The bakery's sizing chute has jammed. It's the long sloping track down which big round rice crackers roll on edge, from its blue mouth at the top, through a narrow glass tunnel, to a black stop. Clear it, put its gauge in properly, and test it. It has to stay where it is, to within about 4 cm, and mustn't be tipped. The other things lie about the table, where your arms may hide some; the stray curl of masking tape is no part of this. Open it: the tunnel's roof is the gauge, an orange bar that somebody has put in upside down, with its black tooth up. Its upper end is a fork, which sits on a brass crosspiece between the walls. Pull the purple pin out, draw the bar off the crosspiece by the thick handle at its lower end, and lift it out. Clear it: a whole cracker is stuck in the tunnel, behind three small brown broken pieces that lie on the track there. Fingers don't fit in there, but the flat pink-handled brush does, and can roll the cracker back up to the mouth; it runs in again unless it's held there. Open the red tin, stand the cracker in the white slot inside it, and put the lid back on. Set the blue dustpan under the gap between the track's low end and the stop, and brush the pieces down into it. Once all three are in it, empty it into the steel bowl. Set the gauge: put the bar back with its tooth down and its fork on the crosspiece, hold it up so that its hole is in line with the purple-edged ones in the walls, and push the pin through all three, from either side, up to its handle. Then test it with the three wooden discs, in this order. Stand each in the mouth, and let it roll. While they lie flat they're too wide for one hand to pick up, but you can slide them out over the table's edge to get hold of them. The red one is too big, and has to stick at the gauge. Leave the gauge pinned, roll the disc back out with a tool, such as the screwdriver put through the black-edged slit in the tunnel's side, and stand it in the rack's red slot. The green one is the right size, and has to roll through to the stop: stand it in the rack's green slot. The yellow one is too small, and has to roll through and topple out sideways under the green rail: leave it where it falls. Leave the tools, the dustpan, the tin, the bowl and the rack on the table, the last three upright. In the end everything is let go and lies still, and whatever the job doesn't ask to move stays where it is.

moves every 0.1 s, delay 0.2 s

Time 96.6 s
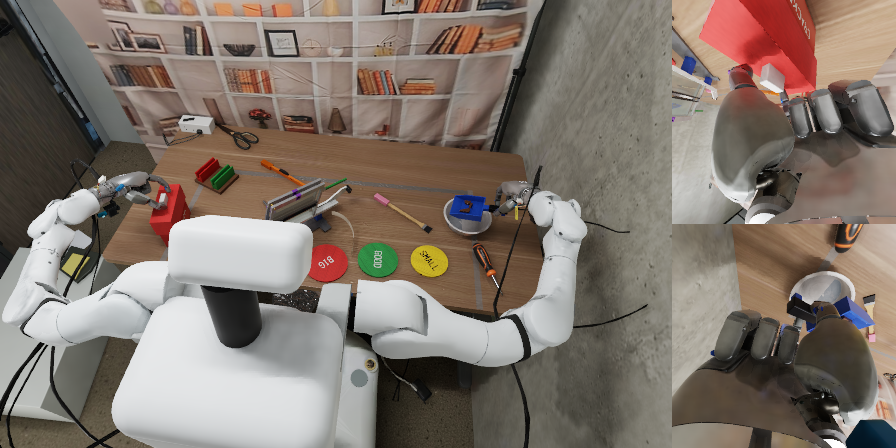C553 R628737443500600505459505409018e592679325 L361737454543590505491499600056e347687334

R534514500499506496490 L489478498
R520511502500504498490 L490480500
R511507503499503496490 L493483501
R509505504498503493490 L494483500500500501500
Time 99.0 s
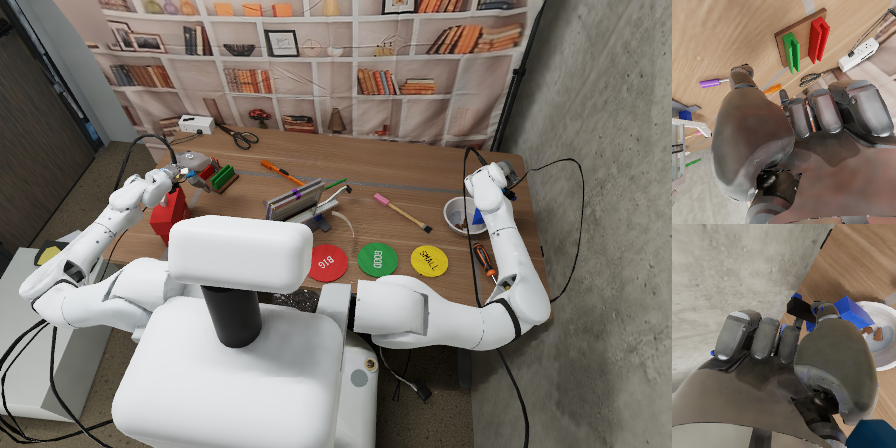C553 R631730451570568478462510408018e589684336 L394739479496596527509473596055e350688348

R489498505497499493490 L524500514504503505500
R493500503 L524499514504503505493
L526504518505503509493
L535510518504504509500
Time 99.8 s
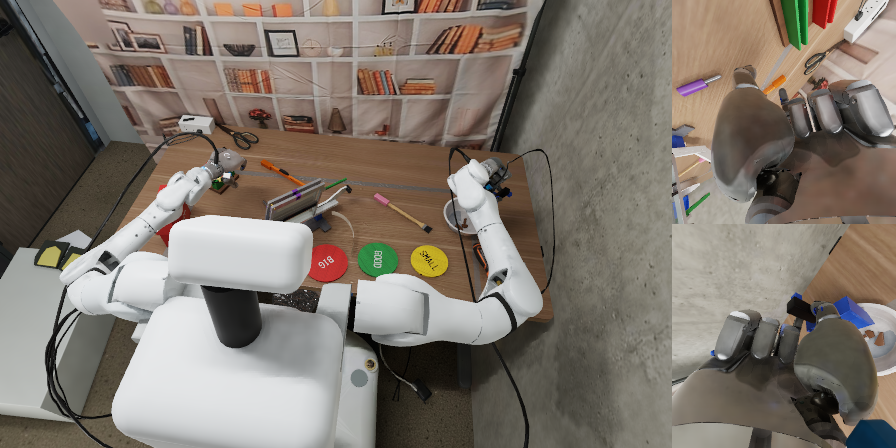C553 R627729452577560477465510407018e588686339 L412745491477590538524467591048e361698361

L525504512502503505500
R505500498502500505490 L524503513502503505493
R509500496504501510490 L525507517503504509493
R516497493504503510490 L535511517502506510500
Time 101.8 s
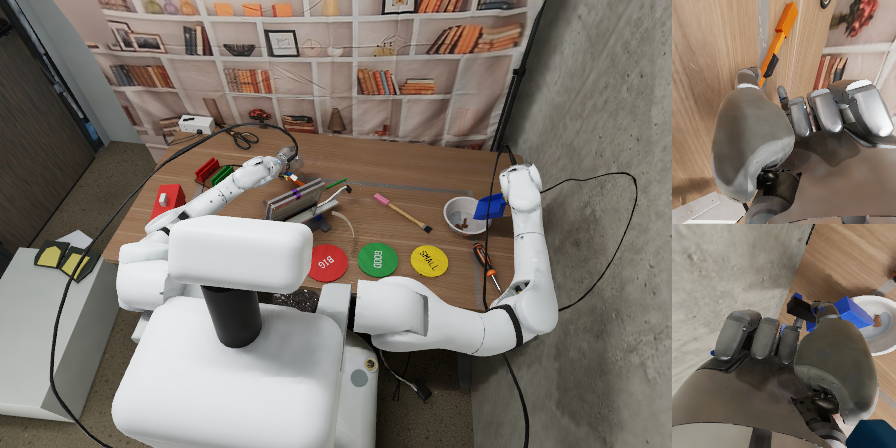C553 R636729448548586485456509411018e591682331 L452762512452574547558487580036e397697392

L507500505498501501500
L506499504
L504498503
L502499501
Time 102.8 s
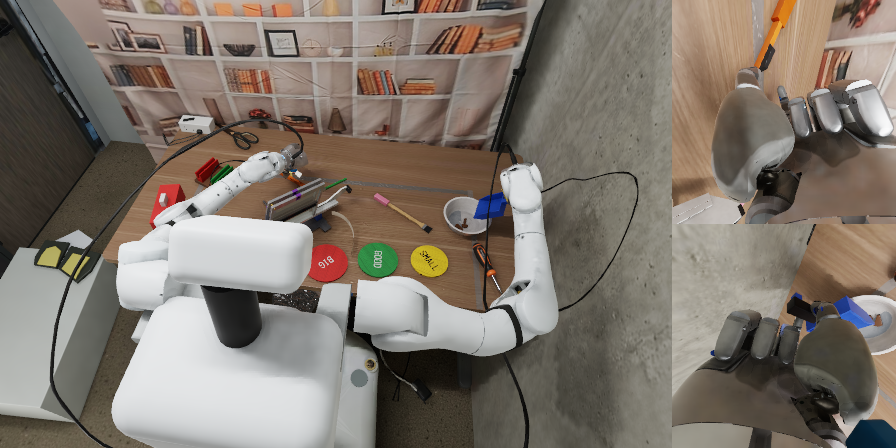C553 R636729448547587485455509411018e590684332 L454763514452574546559489580036e402694395

R469511521504501506490 L490514509
R471510521504502506490 L492511509
R471510521503502507490 L492511508
R470510522503501507490 L492510508
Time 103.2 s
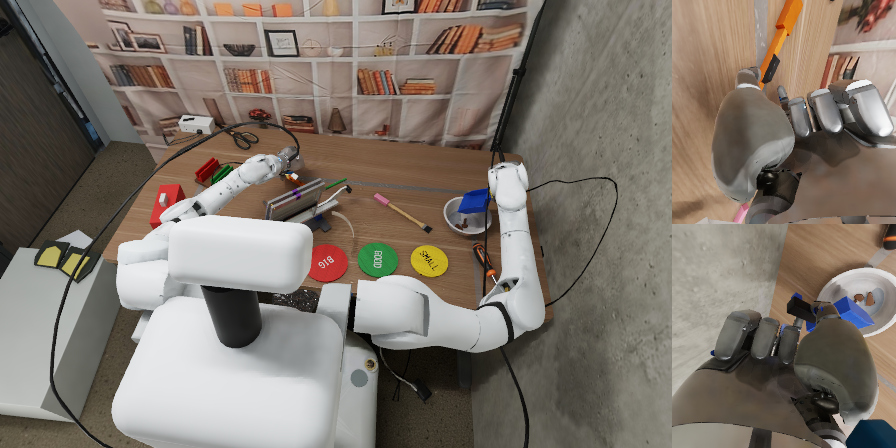C553 R624733456539591488453509412018e587689336 L450769518452574546559489580036e406693397

R471510522504501506490 L492510508
R482506513502501504490 L496506506
R481507513502501504490 L499501503
R477507518503502505490 L502498501
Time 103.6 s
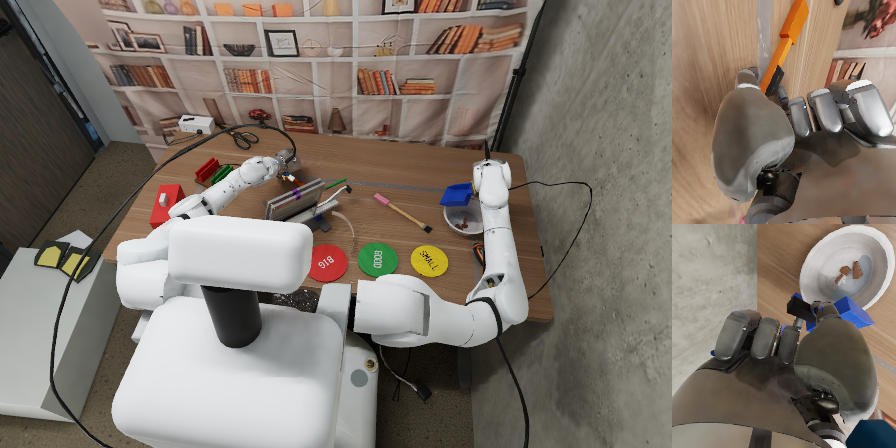C553 R613737463531595491451508413018e583693342 L447774520451574546559489580036e411691399

R469512521504502507490
R481507513502501504490
R483506513502501504490e495502508 L497500501500500501482
R478508518503502505490 L498500501500500501482
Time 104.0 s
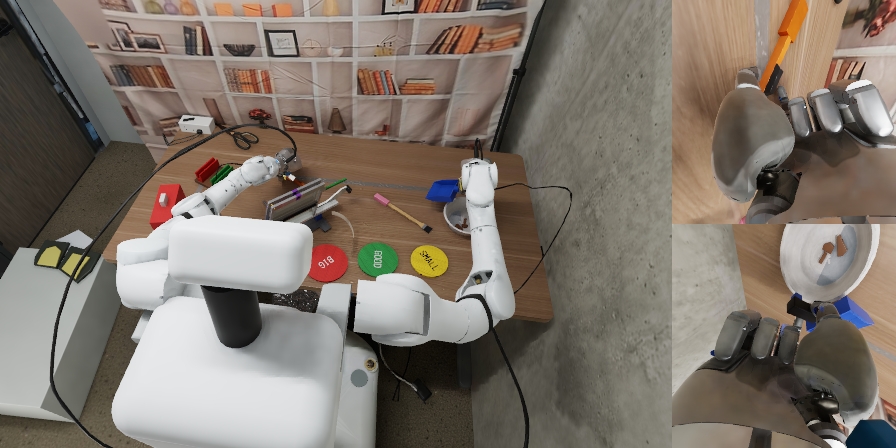C553 R604740469523597494448507415018e579697346 L448773520452574546559489580036e412690399

R469512522504502506490 L499500500500500501493
R479509513502501504490
R482506513502501504490 L501500500500500500484
R478507518503502505490 L499501500500500500484
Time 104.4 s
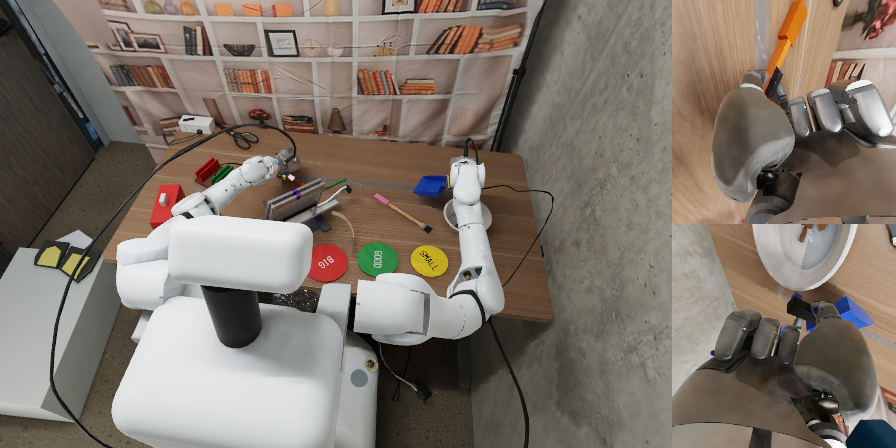C553 R595744476517599498446507416018e575699350 L447773521451574546559489580016e412690399

R468511522504501507490
R481508513502501504490
R484507513502501504490
R478508518503502505490
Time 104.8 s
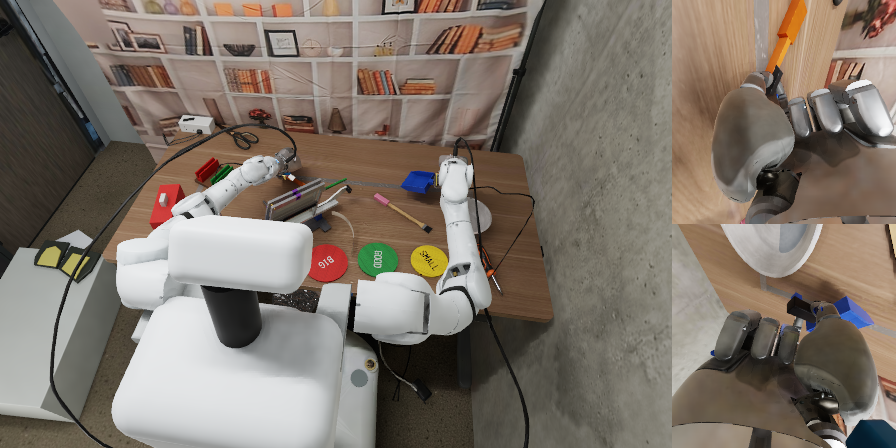C553 R586747482509600501444506417018e570702354 L447773521451574546559489580005e412690399

R468511521504501507490
R480507513502501504490
R484507512502502504490
R478508518503502505490
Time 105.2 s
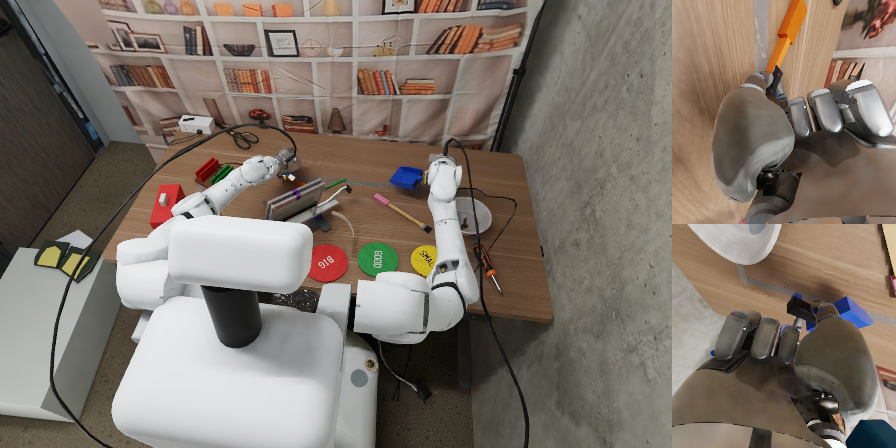C553 R577750488502600505442505418018e565704358 L447773521451574546559489580005e412690399

R469511521503501506490
R481507513502501504490
R483506513502501504490 L500493500
R478508517503502505490 L500485500
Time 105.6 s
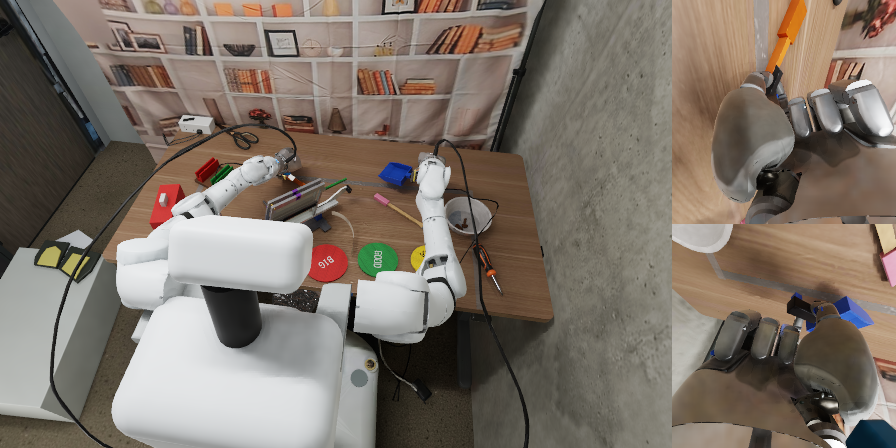C553 R568753495495600508440504420018e559705362 L447773521451574546559489580005e411690399

R469511521503502507490 L500479501
R481508513502501504490 L499485502
R483507512502501503490 L498485502
R478509517503502505490 L499482501
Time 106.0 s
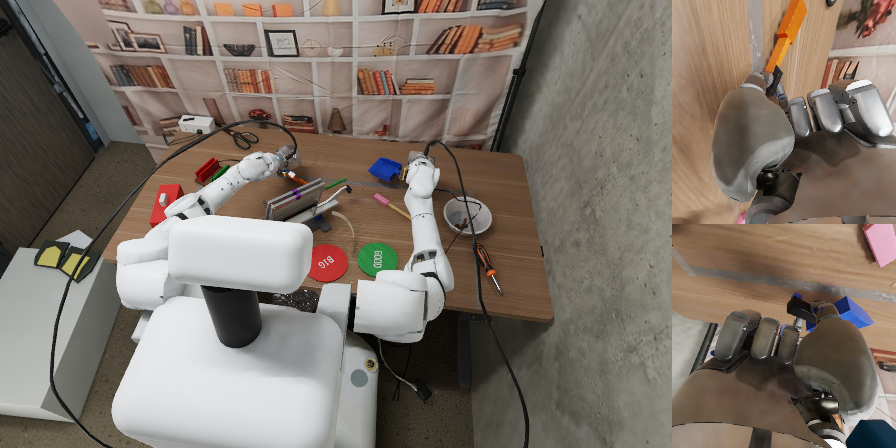C553 R560756501488599512438502421018e553705367 L447768520451574546560490580005e407690399

R471510519503501506490e485494515 L500478503
R478514515502501505490e488493513 L500485503
R484518513502502503490 L499493502
R488524507 L500496501
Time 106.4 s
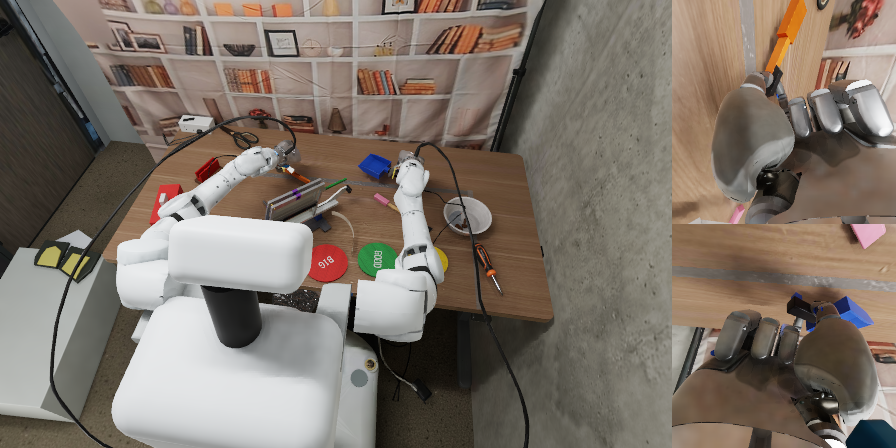C553 R552760507482597517436501423018e548704371 L447763520451574546560490580005e404690399

R494527502 L500497501
R501524500 L500497501
R499519500 L500497502
R497509500 L501497502
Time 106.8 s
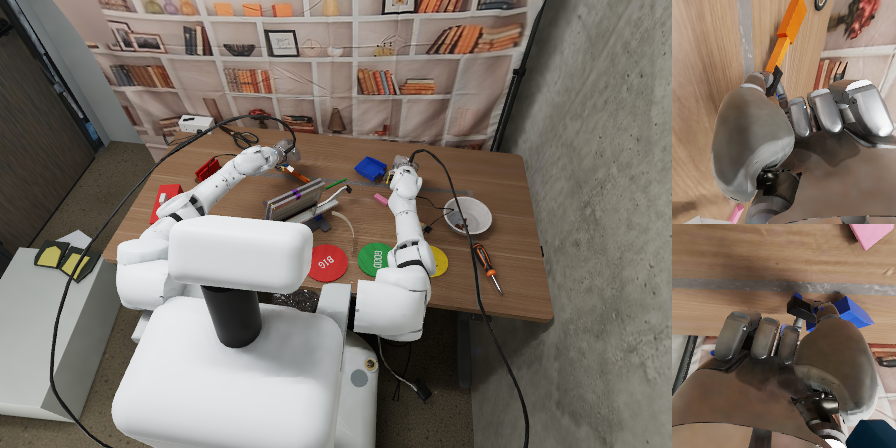C553 R549769509480596518435501424018e544702374 L447762520451574546560490580005e404690399

R498503500 L501497502
R498500501500499500527 L502496501
R498499501500499500527 L502496501
R498499501500500500521 L501497501
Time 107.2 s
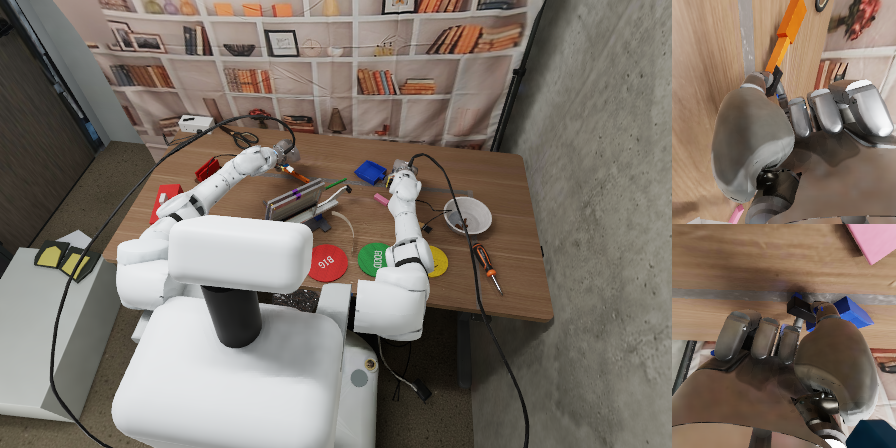C553 R549772509480596518436501423019e543701375 L447762520451574546559490580005e404690399

R499501500500500500505 L499499501
hold
hold
L500498501
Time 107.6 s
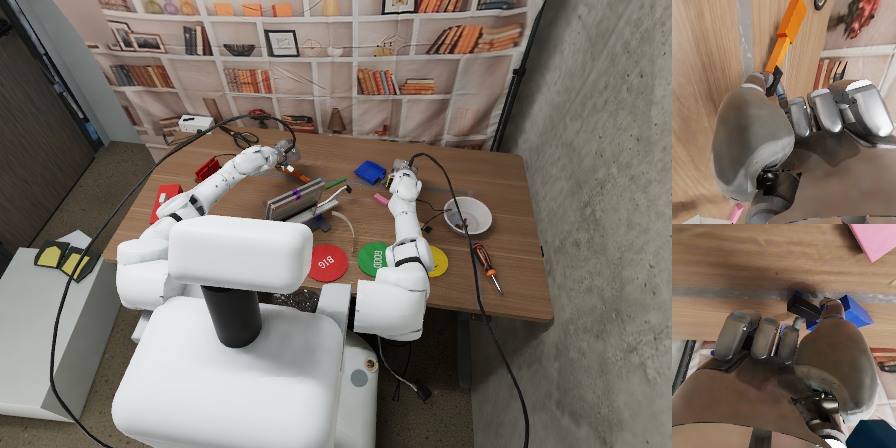C553 R549771509480596518436501423040e543701375 L447762520451574546560490580005e404690399

R499492499 L500498501
R500484498 L500498501
R502481498
R503485498
R502489498
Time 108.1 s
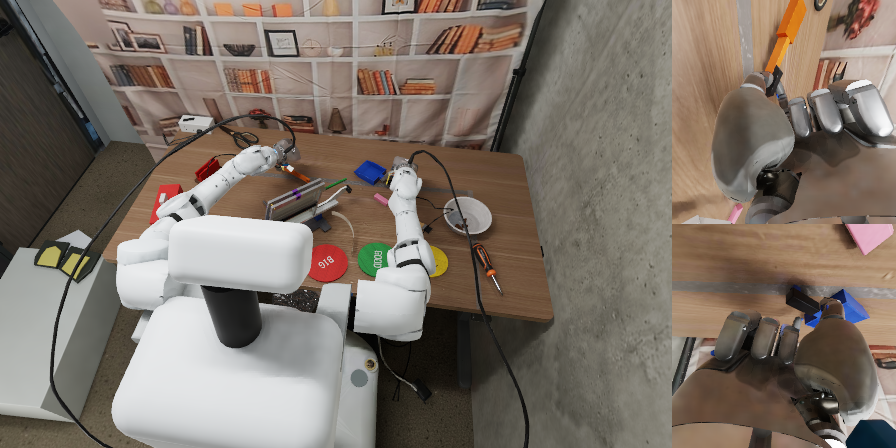C553 R549766509480596518436501423041e545702374 L447762520451574546559490580005e404690399

R502494498
R503495497
R503495497
R503494498
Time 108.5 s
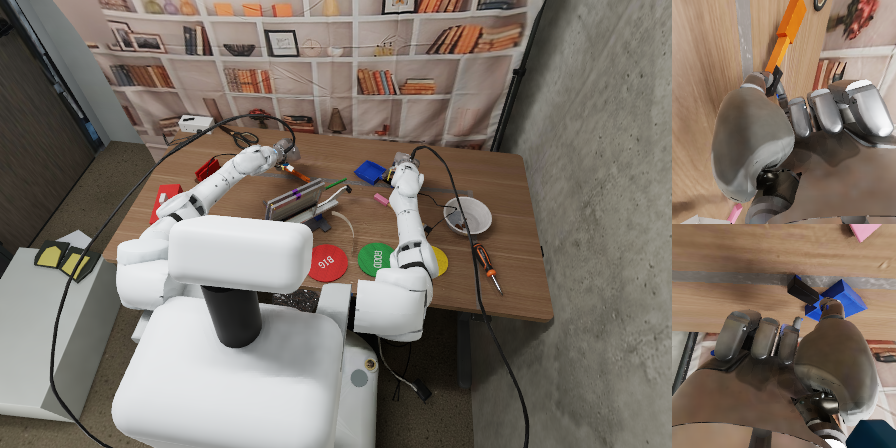C553 R549762509479596518436501423041e546703372 L447762520451574546559490580005e404690399

R502494498
R502495497
R503497498
R502500498
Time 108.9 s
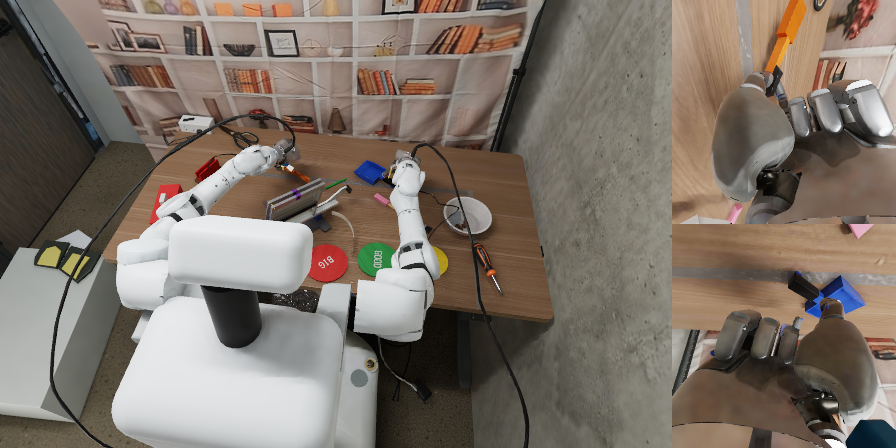C553 R549759508480596518436501423041e547703372 L447762520451574546559490580005e404690399

R502501498
R502501498
R502502498
R502503498
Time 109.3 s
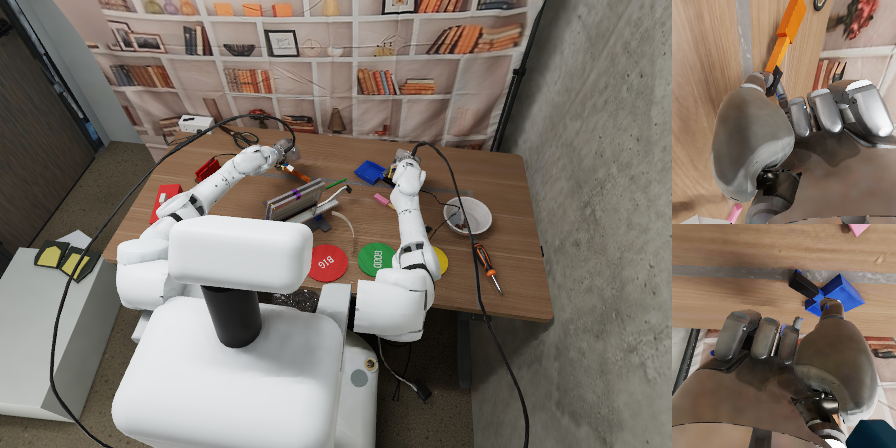C553 R549759508480596518436501423041e547704371 L447762520451574546559490580005e404690399

R502503499
R502502499
R502502499
hold
hold
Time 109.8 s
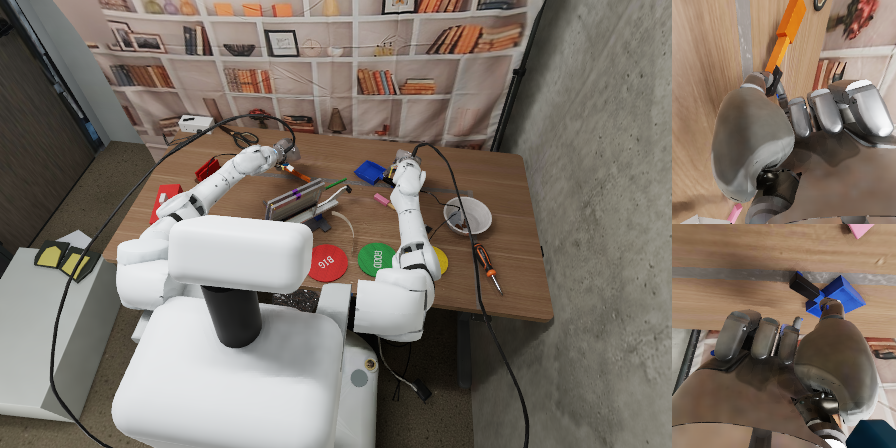C553 R549759508480596518436501423041e548704370 L447762520451574546559490580005e403690398

R494491490502499503500 L505489493498500496498
R488482481504497506500 L509477486496499492498
R488483480504497507500 L510470484496498490498
R491487483503498505500 L508471482495498491498
R492488486502498504500 L509474481495499491498
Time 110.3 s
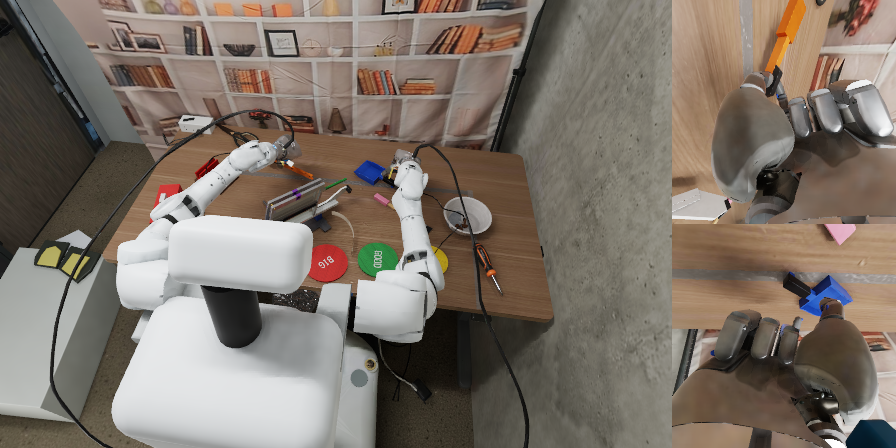C553 R546754503473594521438500421041e550708365 L451754516457580542557488581005e398691397

R492489486502498504500 L510473482495499490498
R493489487502499505500 L510473481495498490498
R493490486502499505500 L511472481495498490498
R497494491 L507483488497499494498
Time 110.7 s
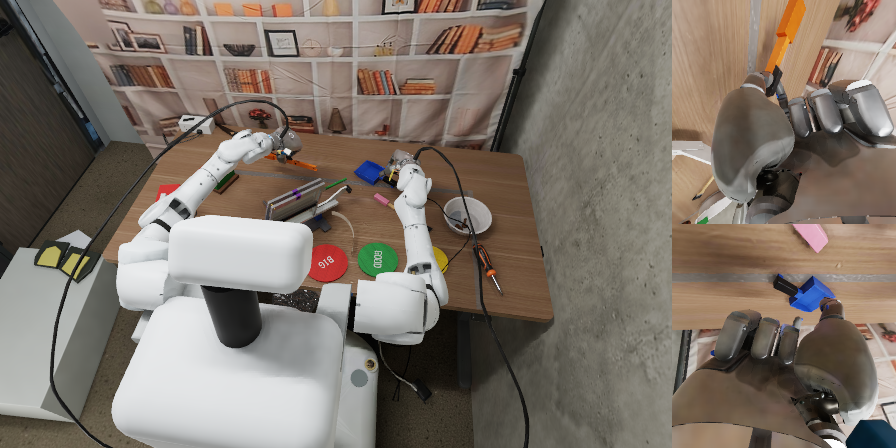C553 R542749498466591523441499420041e552712358 L455742509468588535553486584005e393692395

R489484480503497506500 L509478484496498492498
R479471468506495511500 L514468474492497487498
R476464461508495513500 L521458470492498483498
R477463460508495513500 L520459469492497483498
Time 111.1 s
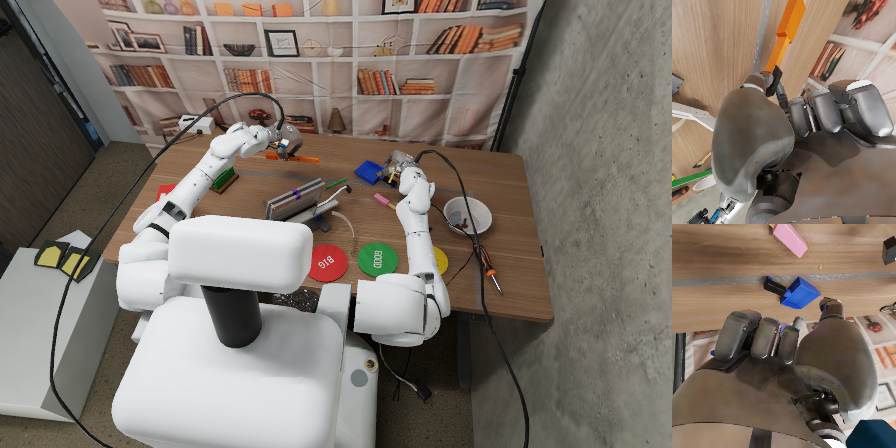C553 R537741491456586526444497417041e552716350 L460731501480594526549486586005e390694392

R476463460508494513500e502512461 L520463468491497483498
R476463460508494513500e500510463 L522464467491498483498e496510490
R477464461507495512500 L522465467492498483498e498511490
R476464461507495513500 L521466467492497483498
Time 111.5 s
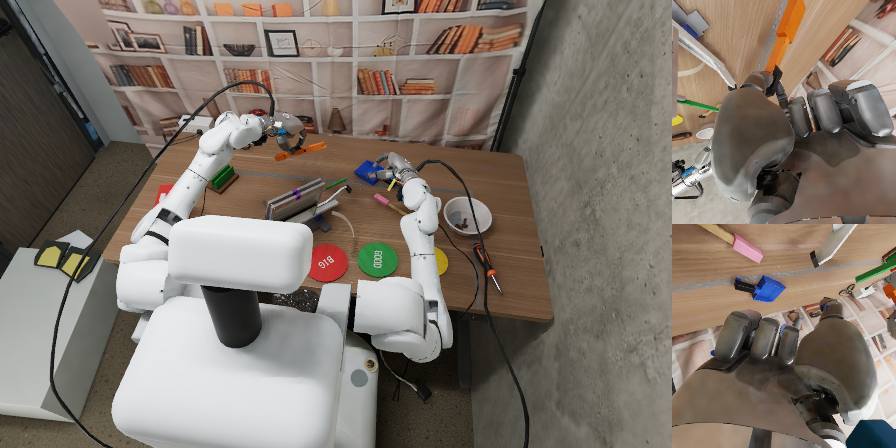C553 R526726475438573530452496412041e552721335 L468714489504599514542486590005e389698389

R475463460508495513500 L521467467491497482498
R477464460508495513500 L523468466491498482498
R476465461507494513500 L523470466491498483498
R477466462507495512500e489504470 L523471466491498483498
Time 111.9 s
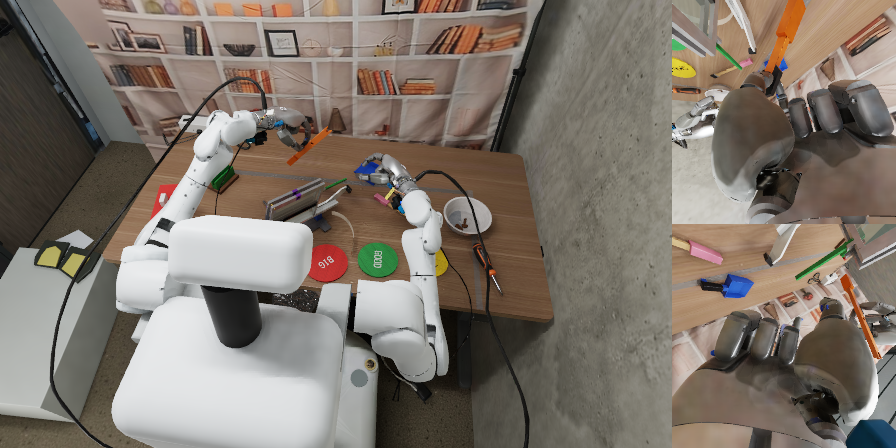C553 R516711460423556532460497408041e548725323 L476700476527596503534487593005e390703385

R480471467506496510500e491502474 L524474466491498482498
R483476473505496509500 L523476466491497482498
R491488485502498505500 L521481468491498484498
R498497495 L518485474493499487498e510513487
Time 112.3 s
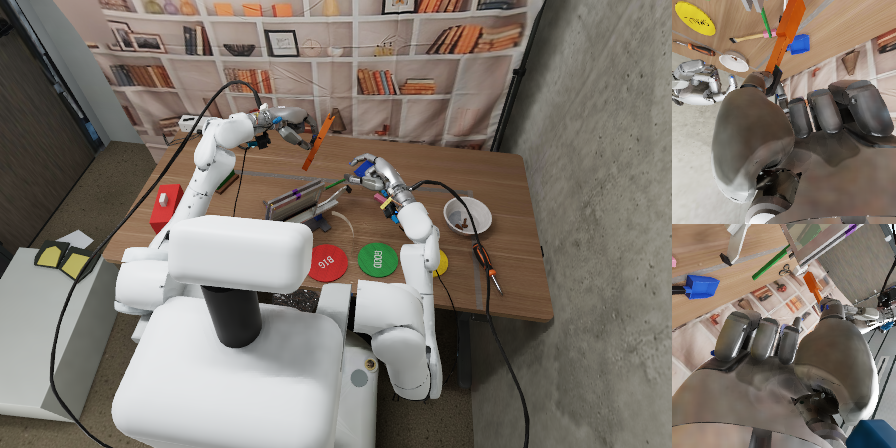C553 R507698447413540530467499406041e544726313 L484688464549587494527491596005e395709380

L514489480495499490498e507510489
L510493485496499493498
L509496487497500494498
L508496489497500495498
